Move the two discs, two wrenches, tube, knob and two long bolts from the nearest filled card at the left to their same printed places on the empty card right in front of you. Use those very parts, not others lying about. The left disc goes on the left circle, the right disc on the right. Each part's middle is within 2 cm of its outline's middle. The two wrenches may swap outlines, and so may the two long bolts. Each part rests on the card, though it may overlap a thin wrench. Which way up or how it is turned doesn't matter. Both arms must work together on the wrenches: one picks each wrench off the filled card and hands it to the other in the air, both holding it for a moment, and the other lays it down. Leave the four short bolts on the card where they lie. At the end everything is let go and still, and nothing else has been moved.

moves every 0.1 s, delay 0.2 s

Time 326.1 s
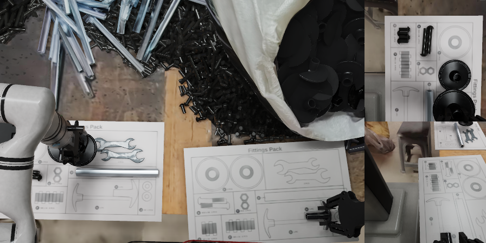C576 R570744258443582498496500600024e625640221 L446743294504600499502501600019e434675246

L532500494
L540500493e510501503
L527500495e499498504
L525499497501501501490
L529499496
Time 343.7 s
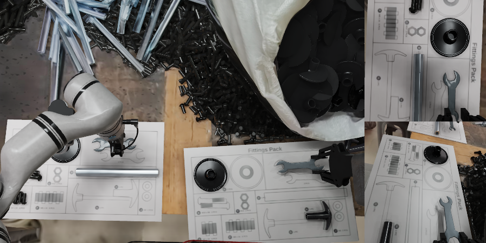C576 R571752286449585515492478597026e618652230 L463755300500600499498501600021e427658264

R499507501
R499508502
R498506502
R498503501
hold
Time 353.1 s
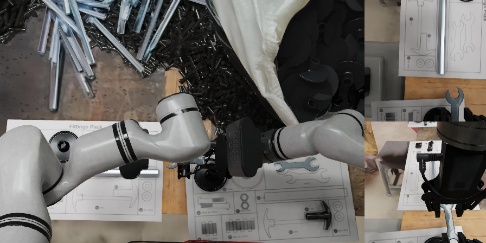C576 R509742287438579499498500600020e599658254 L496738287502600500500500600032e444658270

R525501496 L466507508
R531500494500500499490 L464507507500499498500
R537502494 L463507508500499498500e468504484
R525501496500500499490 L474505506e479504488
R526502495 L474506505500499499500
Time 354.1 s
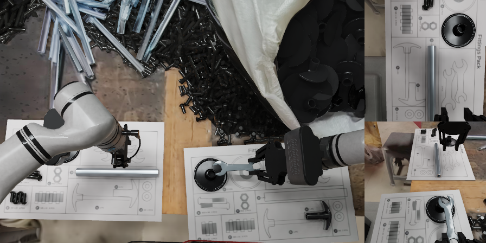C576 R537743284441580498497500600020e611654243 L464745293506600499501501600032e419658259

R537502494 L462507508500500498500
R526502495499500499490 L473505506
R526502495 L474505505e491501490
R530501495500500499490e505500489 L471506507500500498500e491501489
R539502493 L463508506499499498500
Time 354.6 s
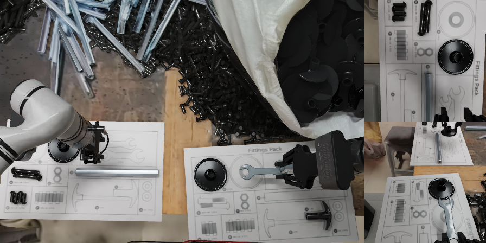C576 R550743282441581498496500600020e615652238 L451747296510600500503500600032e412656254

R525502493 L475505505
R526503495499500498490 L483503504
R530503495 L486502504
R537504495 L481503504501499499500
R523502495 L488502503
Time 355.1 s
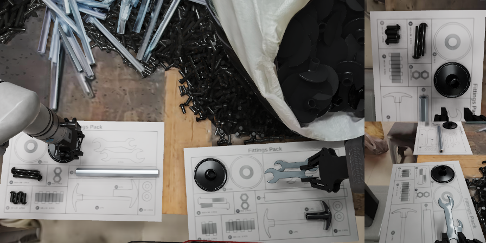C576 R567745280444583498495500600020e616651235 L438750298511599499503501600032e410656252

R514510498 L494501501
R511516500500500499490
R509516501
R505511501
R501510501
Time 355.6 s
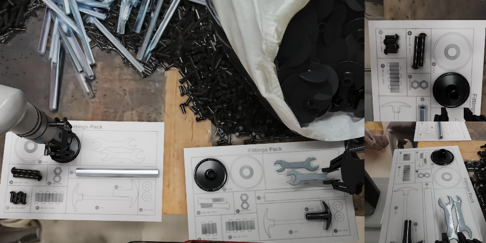C576 R576750279445584498496500600020e615652236 L435751298512599499502501600032e408655251

R498509502
R498509502
R498508501
R498507501
R498507501
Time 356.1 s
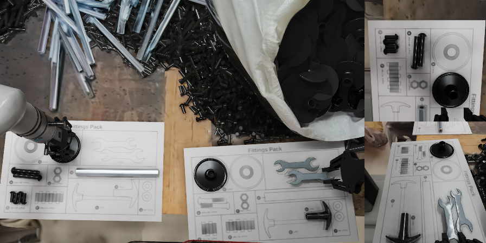C576 R577755280445584498497500600020e612655239 L435751298512599500502500600032e408655251

R499507501
R498504501
R498501501
hold
hold
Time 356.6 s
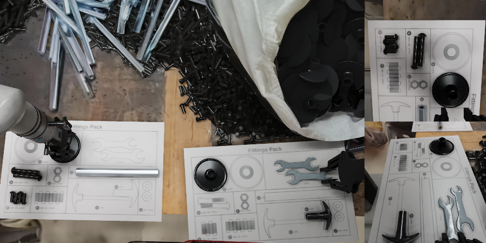C576 R577757280445584498496500600020e610657241 L435751298512599500502500600032e408655251

hold
R499500500500499500514 L493503500
R499500500500499500511 L485506501
R500492498500499501510 L483510500
R500485496 L487513500
R502480495 L495512500
R504481495 L501510499
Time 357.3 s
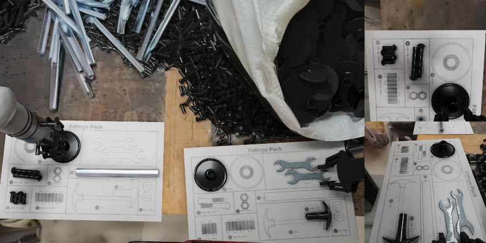C576 R575754280444583497495500600030e611655240 L429754299512599500502500600032e408656250

R505484495500500500500 L503508499
R504487496 L502506499
R502491497 L501505500
R502493498 L501503500
R501493498
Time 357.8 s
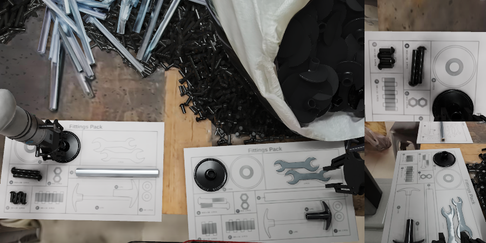C576 R576746278443582497495500600030e616651236 L429758299513599500501500600032e410657251

R501492498500500501500
R502492498
R502493498
R501495499
R501498499
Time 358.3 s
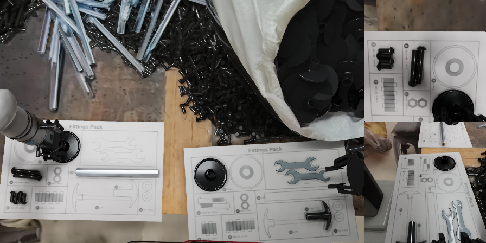C576 R576742278443582497494500600030e618649234 L429758299513599500502500600032e410657251

hold
hold
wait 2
L500500500500500500467
L500500500500500500467
L500500500500500500480
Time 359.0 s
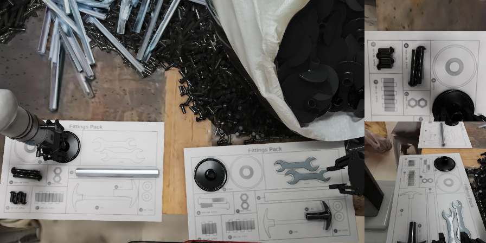C576 R576742278443582497495500600030e618649234 L429758299512599500502500600020e410657251

L500500500500500500481
L500500500500500500481
L500500500500500500481
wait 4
L500487500
L500473500
L511464498
L523463494
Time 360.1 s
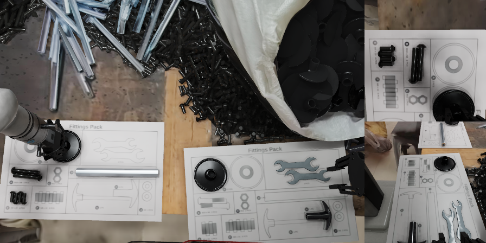C576 R576742277443582497495500600030e618648234 L430753299513599500502500600019e409656251

L531478494
L531493495
L535500493
L525500496
L524500496
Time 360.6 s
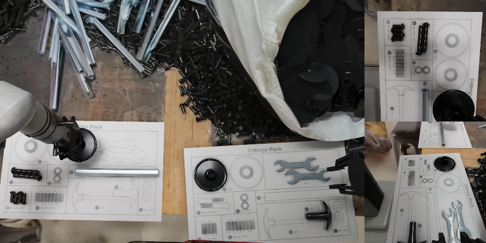C576 R576742277443582497495500600030e618648234 L445744296512599500501500600019e408654252

L529500494
L540499493e520514507
L525500496e515511504
L526500495
L530500495
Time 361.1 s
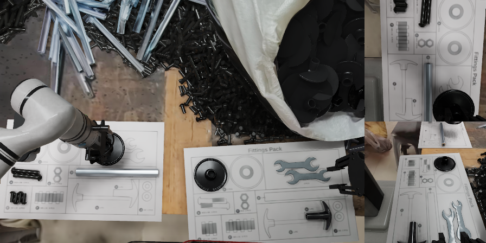C576 R576742277443582497495500600030e618648234 L459744294513599500502500600019e415658255

L539499493
L525499495
L525500495
L529500495
L539499493
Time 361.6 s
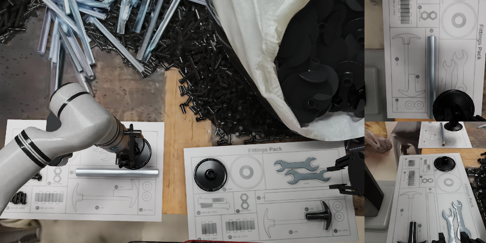C576 R576742277443582497495500600030e618648234 L472744292512599500501500600019e423662258

L526500495
L525500495e522508502
L529500495e526508503
L540500492
L526500494
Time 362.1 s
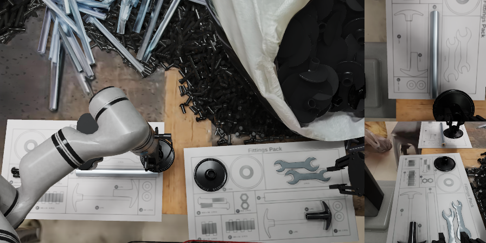C576 R576742277443582497495500600030e618648234 L488743290512599500501500600019e433664262

L525500495
L529500495
L539499492
L526500495
L526500495e519491509
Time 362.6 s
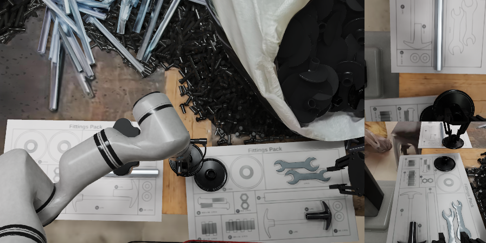C576 R576742277443582497495500600030e618648234 L503743288512599500501500600019e446664264

L530500495e524488510
L540497494
L526499494
L527499493
L531501494e528487504
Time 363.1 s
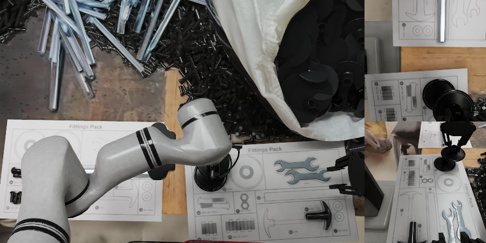C576 R576742277443582497495500600030e618648234 L518743286513599500502500600019e458660267

L539500492e534483504
L527498495
L518507496
L514515497
L515515495
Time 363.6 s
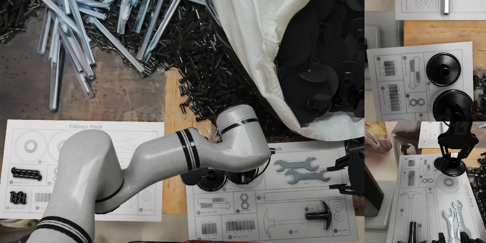C576 R576742277443582497495500600030e618648234 L530745284512599500501500600019e470656268

L512510495e513489501
L507509498
L503509501
L500508501
L502506499
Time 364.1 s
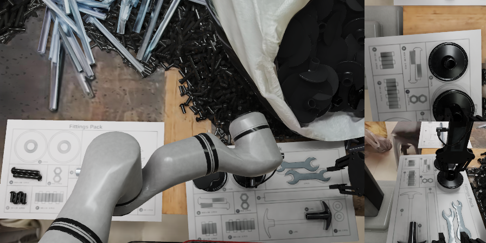C576 R576742277443582497495500600030e618648234 L534751284512599500502500600019e476653267

L501507499
L502507499
L501507500
L502503500
hold
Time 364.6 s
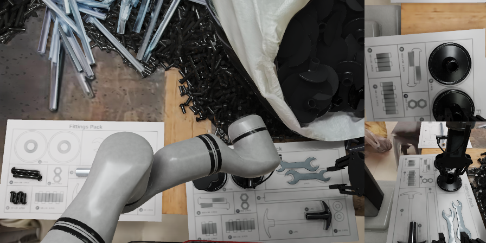C576 R576742277443582497495500600030e618648234 L534755283512599500502500600019e478652267

hold
hold
hold
R489500501 L500500500499500500514
R477501502501501501500 L500500500500501500511
R468502503 L500500500500500500509
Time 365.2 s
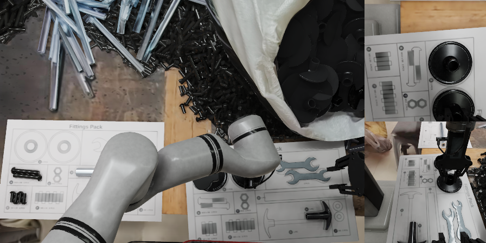C576 R575742277443582497495501600030e618649234 L534755283512599499502501600020e478651268

R465503502
R463502503502500501500 L499500502
R476501503
R476502502 L500492499
R470503503 L500484499
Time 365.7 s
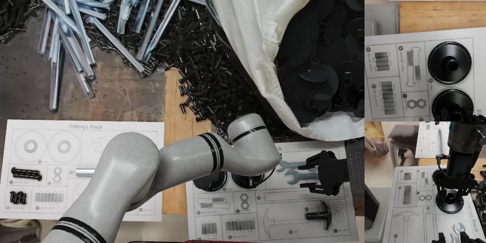C576 R559742278441581499496498600030e617651233 L535755284512599499502500600029e478650268

R460501504502500502500 L499479503e494482514
R474500504e493510501 L498485504e496484511
R475501503 L488489504
R469502503 L476491502
R460501503502499502500 L468490506501500501500
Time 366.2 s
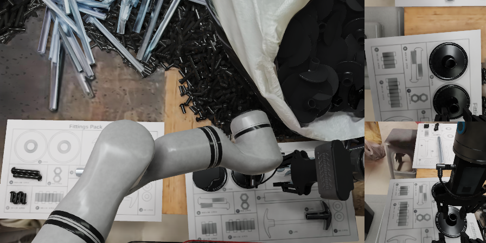C576 R546744279441581500498498600030e614655235 L533748282513599499503501600029e474645272

R473500504 L477493507
R474501502 L475498506
R468501504502501500500 L469501503500500501500
R459500504 L462502505
R473500504 L475501505
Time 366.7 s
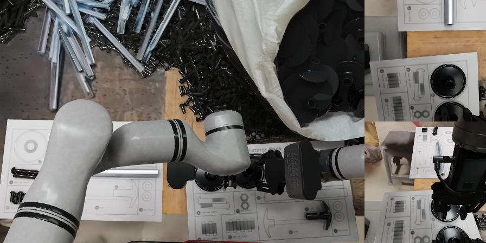C576 R530744280440580502499497600030e610659238 L520746282511599499504501600029e462643277

R472500504502499502500e486511505 L474502504501499501500
R468502503e482514506 L469502503501500501500e470507498
R460501503 L461503504e464510496
R473501503501500501500 L473503503
R473501503502500501500 L473502502500500502500
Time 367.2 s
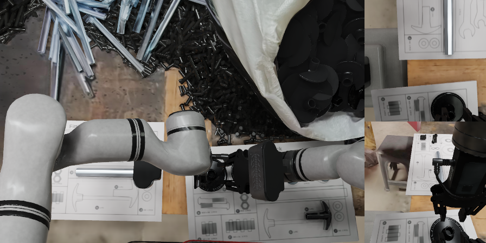C576 R515745281439579503499495600030e602664242 L504747283510599499504500600029e448644278

R468504503 L469502502
R459502503502499502500 L461503504e466506491
R473501503 L474502503e476508491
R473502502 L472503501500500502500
R468505504501501501500 L469502501
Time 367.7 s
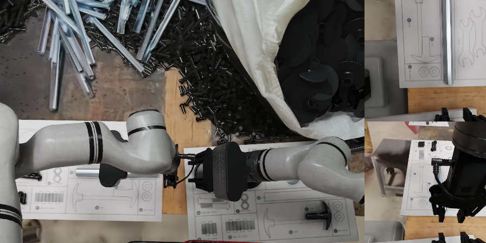C576 R500746282438578505499493600030e592668246 L490748283508600499504500600029e434645275

R459503503 L461503503
R473502502 L473502503e479504489
R472502502502500501500 L473502503500499502500e480505488
R468505504 L468503500
R460504502501500502500 L460504500500500502500
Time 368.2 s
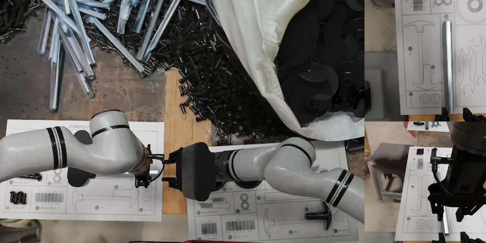C576 R487749284437578507501492600030e582671249 L477749283508600499506500600029e423645270

R472501501 L473502502
R479501500e486495511 L474502501
R481503503501500500500e487493513 L470502501500501501500
R479501504 L460503501
R485500501 L474501501
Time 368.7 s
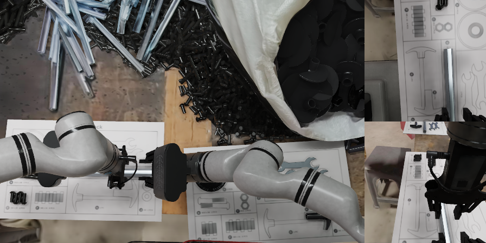C576 R474751284437577508502491600030e572671252 L461750283505600499508500600029e413644265

R492499500 L473502501e485499486
R498500501e501494508 L469502500500500501500e483499484
Re503492510 L459504499
R501500502 L474502500
R500499502 L475501501
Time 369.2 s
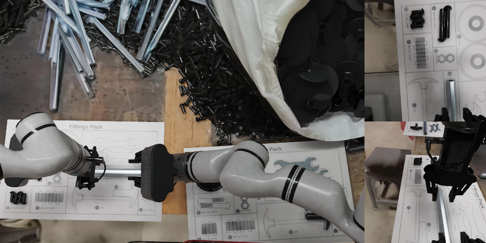C576 R470751284436577508501491600030e569670255 L446751282504600499509501600029e405641258

R500501499 L470502501500500501500
Re502492509 L459503501
Re502491510 L475501501
R501499504 L477501501500499501500
L478501501
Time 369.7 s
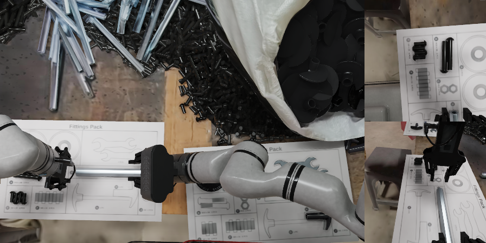C576 R470751284436576508501490600030e569668257 L431752282501600499508501600029e400638252

L473502500e492500488
L480501501e494502489
Re502492509 L483502498500500501500
Re501491509 L489501498
R501499502 L491500501
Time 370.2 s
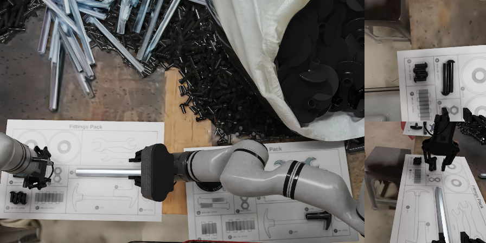C576 R470751284436577508502491600030e569667259 L421753282501600499509501600029e397638248

L491500501
L491501501
L492501501
L492500501
Re500492508 L492500501
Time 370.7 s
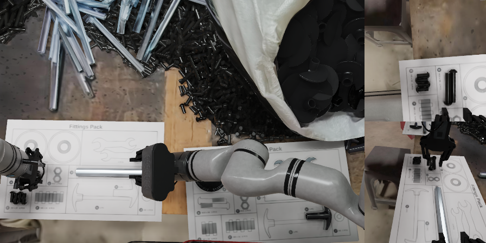C576 R471751285436577508501490600030e569665260 L417753282501600500510500600029e396637247

Re500492508 L495500501
R499499501
hold
R500501498
hold
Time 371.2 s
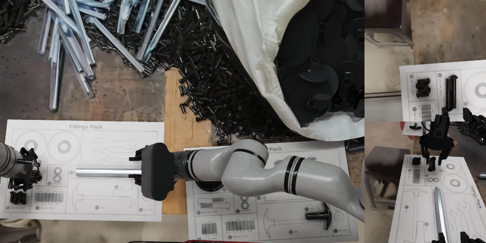C576 R470751285436577509501490599030e569663262 L415753282500600500510500600029e396637246

hold
hold
hold
hold
R490503499 L491503501
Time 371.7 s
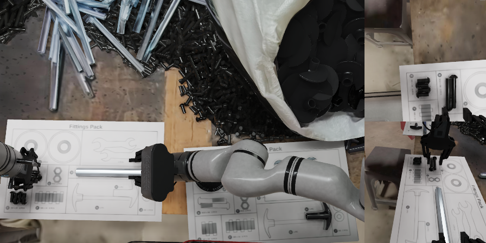C576 R470751284436577508501490600030e567663262 L415753282501600500509500600029e396637246

R481505499 L484505502
R481502496 L488505499
R485503496 L495507499
R488507499 L496509500
R488507498 L495509499
R489505497e487497502 L499507499
